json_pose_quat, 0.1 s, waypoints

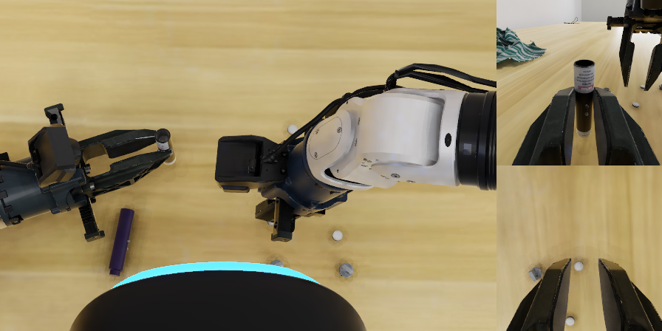R 217 -21 45, 1 37 -93, 100 -7 -2, 19. L 256 70 69, 33 -94 1, -94 -33 1, 12. Camera 0 1 842, 30 -1 -95, 1 -100 1
{"right": {"position": [0.217, -0.021, 0.045], "rotation": [0.137, -0.719, -0.668, -0.132], "gripper": 0.019}, "left": {"position": [0.256, 0.070, 0.069], "rotation": [0.414, 0.575, -0.405, 0.578], "gripper": 0.012}}

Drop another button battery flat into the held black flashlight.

{"right": {"position": [0.210, -0.031, 0.035], "rotation": [0.132, -0.717, -0.671, -0.133], "gripper": 0.020}, "left": {"position": [0.255, 0.070, 0.068], "rotation": [0.412, 0.577, -0.410, 0.573], "gripper": 0.000}}
